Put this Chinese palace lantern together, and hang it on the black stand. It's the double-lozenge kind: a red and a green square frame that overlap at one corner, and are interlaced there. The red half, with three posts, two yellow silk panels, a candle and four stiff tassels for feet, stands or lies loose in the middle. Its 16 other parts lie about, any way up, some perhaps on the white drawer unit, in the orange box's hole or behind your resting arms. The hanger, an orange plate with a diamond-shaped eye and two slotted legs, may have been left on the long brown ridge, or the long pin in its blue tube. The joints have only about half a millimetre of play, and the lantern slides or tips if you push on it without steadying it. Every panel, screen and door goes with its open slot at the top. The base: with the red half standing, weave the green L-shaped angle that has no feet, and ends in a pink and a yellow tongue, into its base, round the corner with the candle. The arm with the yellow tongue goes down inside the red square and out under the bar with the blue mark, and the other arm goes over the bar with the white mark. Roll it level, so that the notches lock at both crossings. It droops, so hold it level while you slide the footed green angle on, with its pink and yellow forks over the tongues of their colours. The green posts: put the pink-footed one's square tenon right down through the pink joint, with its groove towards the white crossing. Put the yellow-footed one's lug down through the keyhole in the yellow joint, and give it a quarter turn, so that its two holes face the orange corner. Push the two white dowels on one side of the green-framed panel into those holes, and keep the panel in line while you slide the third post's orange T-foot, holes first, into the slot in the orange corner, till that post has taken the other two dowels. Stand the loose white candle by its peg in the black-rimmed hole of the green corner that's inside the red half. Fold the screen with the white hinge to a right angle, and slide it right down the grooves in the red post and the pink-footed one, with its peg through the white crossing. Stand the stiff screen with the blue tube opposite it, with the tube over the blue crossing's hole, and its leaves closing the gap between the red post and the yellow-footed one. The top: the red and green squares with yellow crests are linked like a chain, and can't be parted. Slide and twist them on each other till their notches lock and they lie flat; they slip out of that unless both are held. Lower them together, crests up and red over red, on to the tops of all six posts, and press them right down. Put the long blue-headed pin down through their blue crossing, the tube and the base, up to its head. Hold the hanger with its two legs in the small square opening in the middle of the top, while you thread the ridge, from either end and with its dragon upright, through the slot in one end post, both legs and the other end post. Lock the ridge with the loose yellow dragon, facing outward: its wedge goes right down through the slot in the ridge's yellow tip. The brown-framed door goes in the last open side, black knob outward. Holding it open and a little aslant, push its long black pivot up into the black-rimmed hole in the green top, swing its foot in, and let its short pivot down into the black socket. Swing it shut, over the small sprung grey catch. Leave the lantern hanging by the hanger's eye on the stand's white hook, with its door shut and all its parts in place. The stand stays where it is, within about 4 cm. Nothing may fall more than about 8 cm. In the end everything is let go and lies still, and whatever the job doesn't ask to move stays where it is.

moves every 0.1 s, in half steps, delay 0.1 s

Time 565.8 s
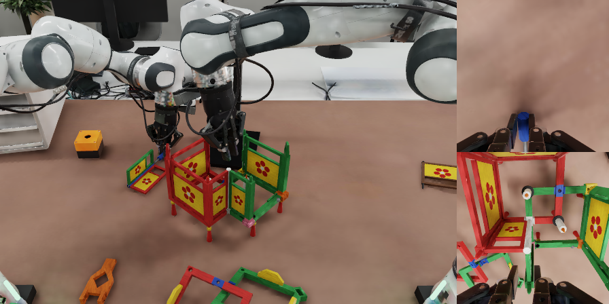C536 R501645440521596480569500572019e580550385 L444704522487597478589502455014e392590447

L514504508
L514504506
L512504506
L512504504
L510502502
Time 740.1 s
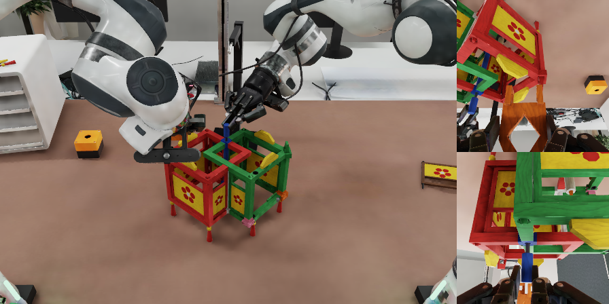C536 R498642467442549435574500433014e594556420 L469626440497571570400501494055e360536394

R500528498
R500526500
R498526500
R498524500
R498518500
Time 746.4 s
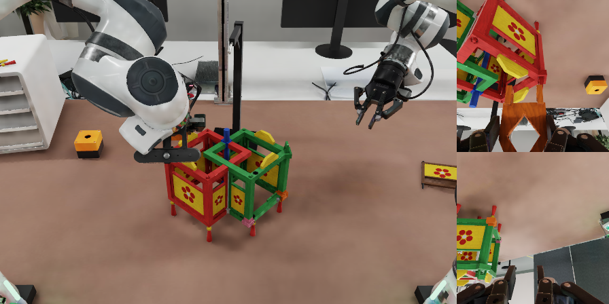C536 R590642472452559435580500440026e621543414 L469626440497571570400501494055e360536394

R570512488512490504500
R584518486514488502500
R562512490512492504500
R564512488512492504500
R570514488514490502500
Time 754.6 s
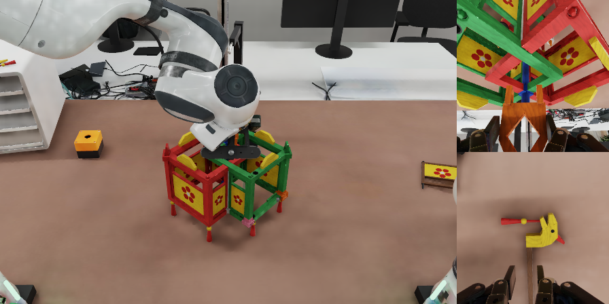C536 R705688450499597474600500495026e643542410 L499635455497571570400500496055e398539374

hold
R500518496 L500504500
R498538490 L500512502
R500556484 L502516502
R502568480 L502520502
R502562482 L506518502
R502556484 L508518502
R500548486 L512518504
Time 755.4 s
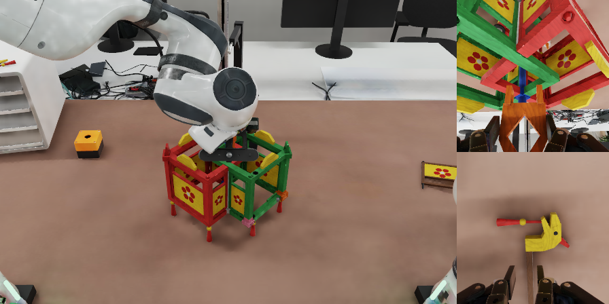C536 R705694449498596473600500495026e643544414 L498637455496571570400499495055e398539374

R500542488 L514518504
R500536488 L516518504
R500532488 L516516506
R500530490 L516518506
R498530490 L516522506
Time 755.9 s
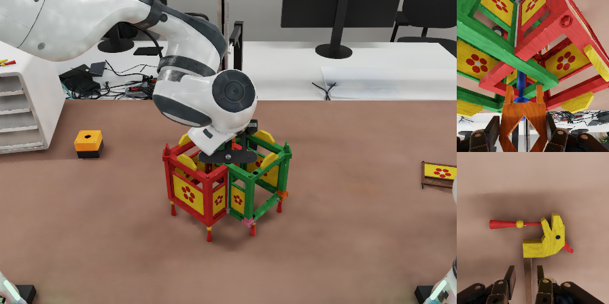C536 R705700447499596472600500495026e644547419 L497638455496572570400499495055e398539374

R498532490 L518524506
R498530490 L518524508
R498524490 L518520508
R498520490 L518516510
R498514492 L516514510
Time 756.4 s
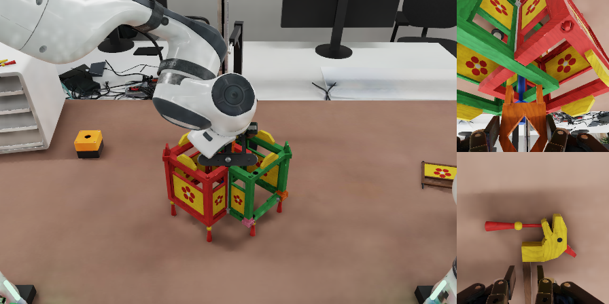C536 R705702447499596472600500495026e645548420 L497639454496572570400499495055e399540373

R498512494 L516512510
R498512494 L516512510
R498512494 L514512510
R496510494 L512508510
R496508494 L510506508
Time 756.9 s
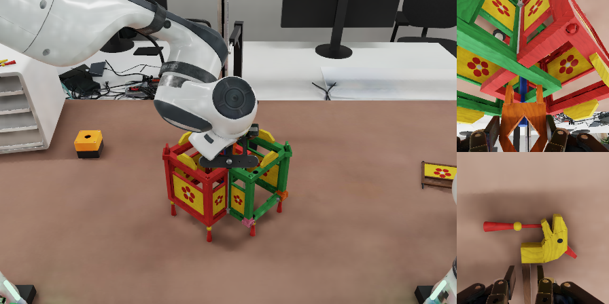C536 R705703446499596473600500495026e645549421 L498640454497571570400499496055e400540373

R498504498 L508506506
L506506504
hold
L502492496
L502486494
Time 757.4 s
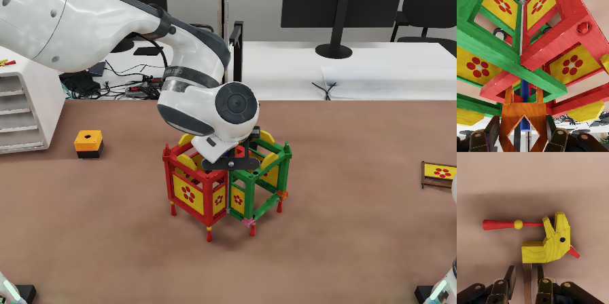C536 R705704446499597474600500495026e646549420 L499642456497571571400500496055e402541372

L500488496
L496490498
L494490498
L494492498
L494492498
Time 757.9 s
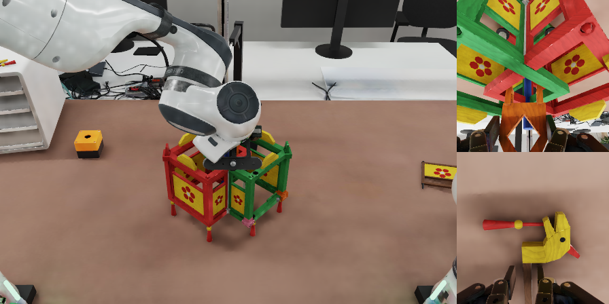C536 R705704446499597474600500495026e646549420 L500642456497571571400500495055e403541372

L494494498
L494496498
L494500498
L496502498
L496506498
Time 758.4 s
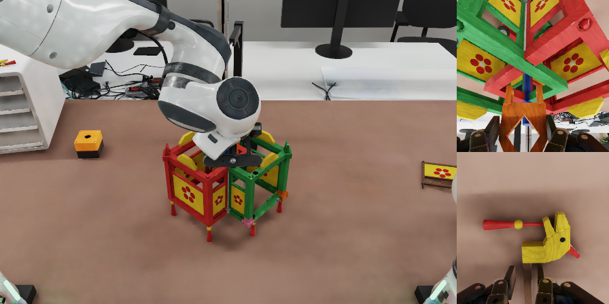C536 R705704446499597474600500495026e646549420 L500640456497571570400501495055e402541372

L496506498
L496506498
L496506500
L496504500
hold
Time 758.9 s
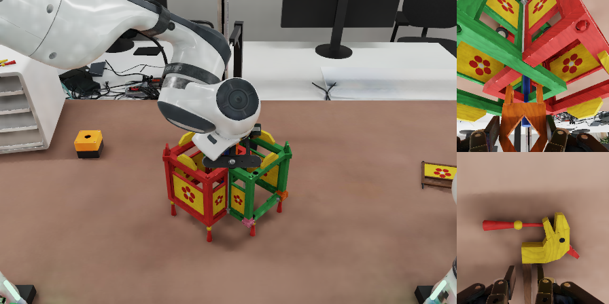C536 R705704446499597474600500495026e646549420 L499641455496571570400500495055e402541372

hold
hold
R498500498500500500474
R498500498500500500474
R498500498500500500475
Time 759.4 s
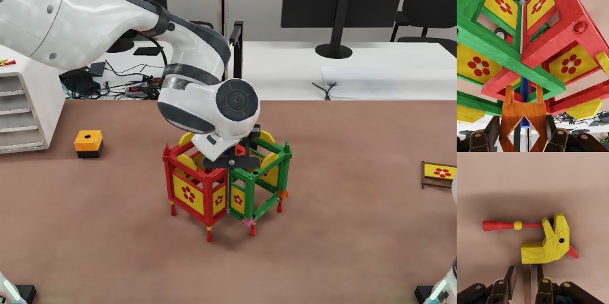C536 R705704446499597474600500495018e646549420 L499641455496571570400499495055e402541372

R498500498500500500489
R498500498500500500491
R498500498500500500491
R498500498500500500491
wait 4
R498480498
R498460498
R498440498
R496424498
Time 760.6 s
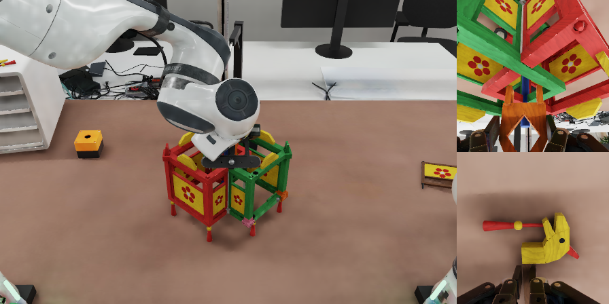C536 R705703446499597474600500495010e645548420 L499641455496571570400499495055e401541372

R496436498
R494454496
R494474492
R494486490
R496492490
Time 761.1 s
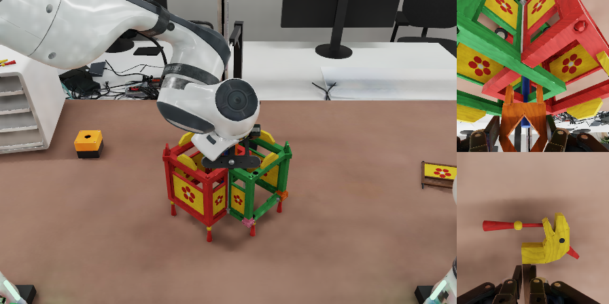C536 R705695447498597476600501496010e644544413 L499641455497571570400500496055e401541372

R498492490
R498490494
R498492496
R498492498
R500494500
